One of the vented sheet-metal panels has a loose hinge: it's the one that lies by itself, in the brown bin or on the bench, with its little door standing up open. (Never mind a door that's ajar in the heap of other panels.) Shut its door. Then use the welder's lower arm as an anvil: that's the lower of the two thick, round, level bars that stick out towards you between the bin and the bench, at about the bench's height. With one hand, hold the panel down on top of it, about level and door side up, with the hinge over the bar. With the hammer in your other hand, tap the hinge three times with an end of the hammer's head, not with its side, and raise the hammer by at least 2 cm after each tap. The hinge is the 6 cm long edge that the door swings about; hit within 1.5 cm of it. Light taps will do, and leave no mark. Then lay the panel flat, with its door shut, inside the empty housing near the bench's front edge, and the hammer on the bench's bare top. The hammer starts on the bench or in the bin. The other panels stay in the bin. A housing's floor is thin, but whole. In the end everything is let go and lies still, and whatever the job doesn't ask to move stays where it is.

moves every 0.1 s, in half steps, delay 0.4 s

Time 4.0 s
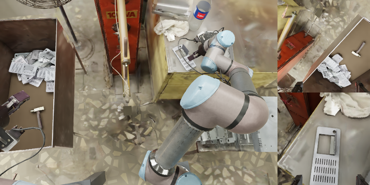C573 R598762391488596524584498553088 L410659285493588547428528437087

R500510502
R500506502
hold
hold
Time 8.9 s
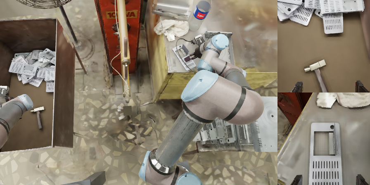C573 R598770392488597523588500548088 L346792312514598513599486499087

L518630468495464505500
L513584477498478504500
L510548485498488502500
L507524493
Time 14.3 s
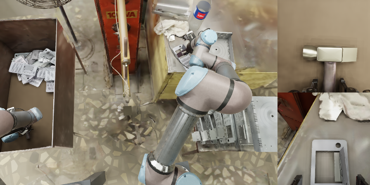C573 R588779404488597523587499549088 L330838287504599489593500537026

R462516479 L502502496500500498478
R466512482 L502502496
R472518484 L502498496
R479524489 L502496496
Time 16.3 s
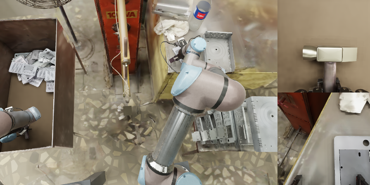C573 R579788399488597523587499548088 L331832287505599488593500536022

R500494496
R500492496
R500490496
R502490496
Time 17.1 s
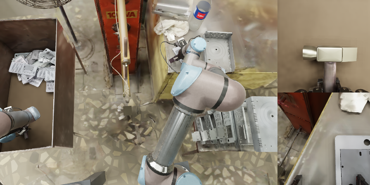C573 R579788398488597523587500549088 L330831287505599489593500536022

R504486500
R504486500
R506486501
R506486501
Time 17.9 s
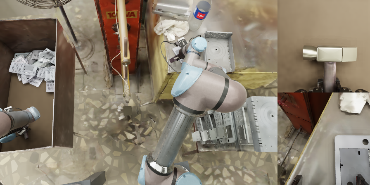C573 R579786398488597522587500549088 L330831287505599489593500536022

R502494500
R502496500
hold
hold
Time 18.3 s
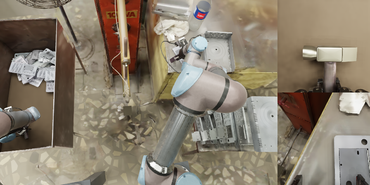C573 R580785398488597523587500549088 L330831286505599489593500536022

hold
hold
hold
R540500485
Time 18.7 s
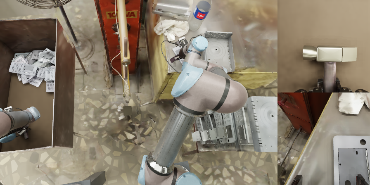C573 R580785398488597523587500549088 L330831287505599489593500536022

R610494455
R645492437
R628492443
R590494458
R551496476
R526498487
R511498493
R504498497
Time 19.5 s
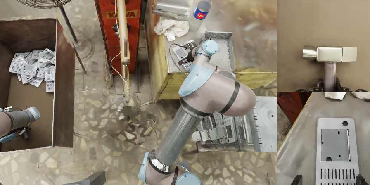C573 R594784392488597523587500549088 L330831287505599489593500536022

hold
hold
hold
hold
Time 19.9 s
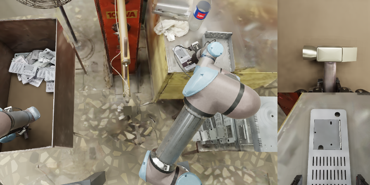C573 R598784390488597523587500549088 L330831287505599489593500536022

R500510502
R500520502
R500520502
R500528502
R500530502
R500528500
R500526500
R500524500
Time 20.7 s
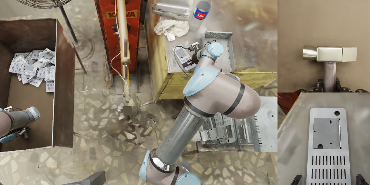C573 R598785390488597523587500549088 L330831287505599489593500536022

R500518500
R500512500
R500508502500500500460
R500506502500500500460
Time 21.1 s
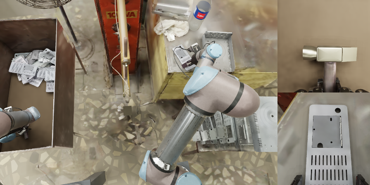C573 R598788390488597523587500549088 L330831287505599489593500536022

R500506502500500500460
R500504500
R500498500500500500460
R500492500500500500460
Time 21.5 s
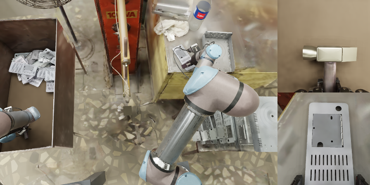C573 R598789390488597523587500549088 L330831287505599489593500536022

R498482498498500500460
R498470498
R498460498
R500452502
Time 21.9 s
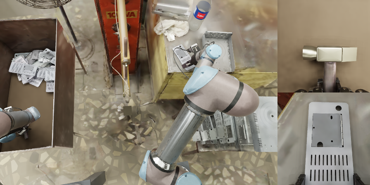C573 R599789390488597523587499549078 L330831287505599489593500536022

R500460502
R500470502
R500480502
R500486502
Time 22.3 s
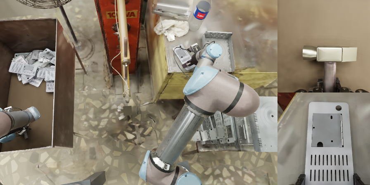C573 R598787390488597522587500549078 L330831287505599489593500536022

R500490502
R500494500
hold
hold
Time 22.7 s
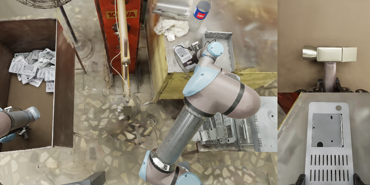C573 R598783390488597522587500549078 L330831287505599489593500536022

hold
R500504498
R500504498
hold
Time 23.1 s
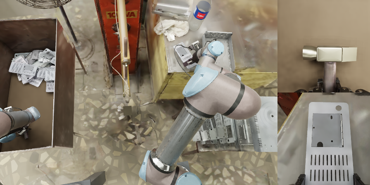C573 R599782390488597522587500549078 L330831287505599489593500536022

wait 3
R458486499502488502490
R356446489504458502490
R228396463507422505490
R246398465507426505490
R300418468505442505490
R252402438507426505490
R311424447505444505490
R258404416509428505490
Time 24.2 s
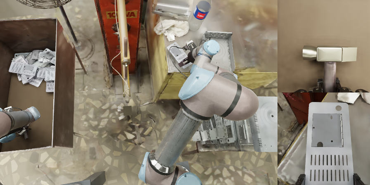C573 R584778389484596521580500561078 L330831287505599489593500536022

R315426431507444505490
R329432429507448505490
R383452448505464505490
R424468465504476502490
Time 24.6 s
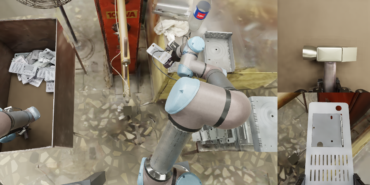C573 R557767383476595518559500580078 L330831287505599489593500536022

R456480479502486502490
R477488489500494500490
R489492495
R494494499
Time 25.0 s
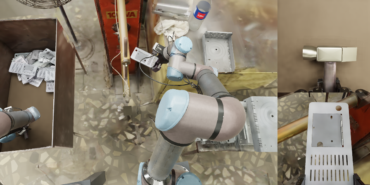C573 R537760375471594515541498591078 L330831287505599489593500536022

R496494500
R500496502
hold
hold
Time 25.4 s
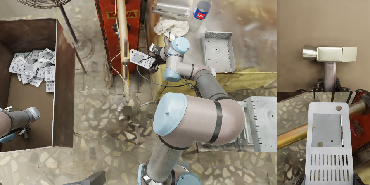C573 R533758373470594514537498593078 L330831287505599489593500536022

hold
hold
R463538493498488496490
R394608475495466489490
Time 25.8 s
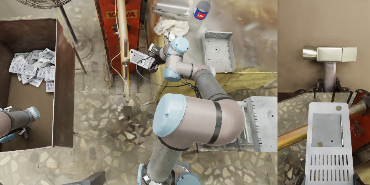C573 R532757373470594514537498593078 L330831287505599489593500536022

R357646463494454485490
R373632465493458487490
R409596471495470491490
R446558481497482496490
R473532489498490498490
R487516494
R493510495
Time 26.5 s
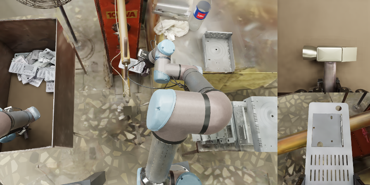C573 R518772370473596507521499598078 L330831287505599489593500536022

R496506498
hold
hold
hold
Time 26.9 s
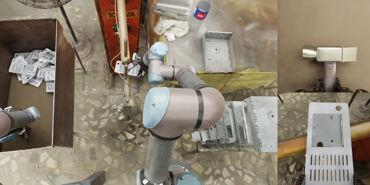C573 R514775368474596505517499599078 L330831287505599489593500536022

hold
hold
hold
hold
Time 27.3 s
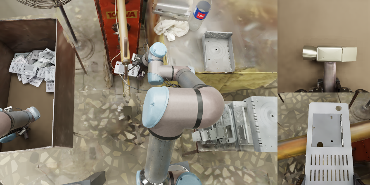C573 R514776368474596505517499599078 L330831287505599489593500536022

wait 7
R498516500502500500490
R494542499506500501490
R492556499508500499490
R492554497506500499490
R492540497
R494526497
R496516498
R498510498
R498508498
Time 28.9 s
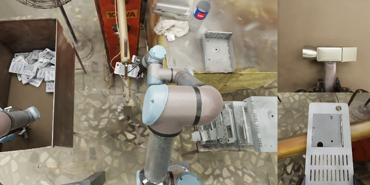C573 R514780368474596508517496598078 L330831287505599489593500536022

R498504498
hold
hold
hold
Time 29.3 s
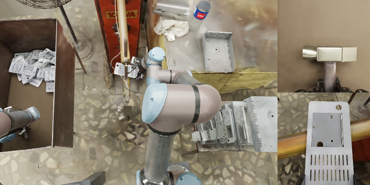C573 R513782368475596509517495598078 L330831287505599489593500536022

hold
hold
hold
R502496502
R502496502
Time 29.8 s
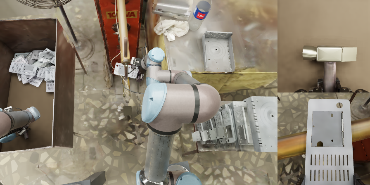C573 R513783368475596508517496598078 L330831287505599489593500536022

R502496504 L501498506
R502496504 L505490523500502496490
L512480550501506492490
L522462585504510486490
L534444617504514480490
L547422647507518473490
L562396673508520467490
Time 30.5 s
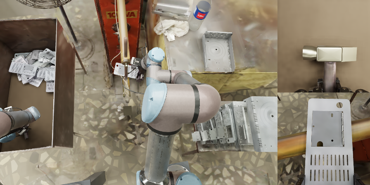C573 R513783368475596508517496598078 L331830288506599489593499536022

L578370693509522463490
L594342705509524459490
L577370660506518466490
L589348662506520464490
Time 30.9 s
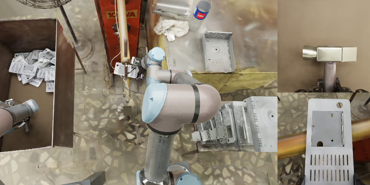C573 R513783368475596509517496598078 L334825299512599490595491531022

L605324662507520463490
L585354627506516470490
L605324635508518467490
L620300637508518465490
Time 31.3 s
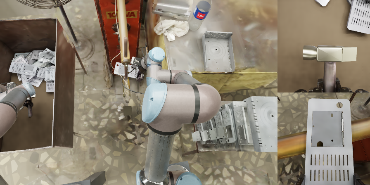C573 R513782368475596509517496598078 L345808324528595491594474522022

L600336609508514471490
L616308611506514468490
L628288606506516466490
L603328581505512472490
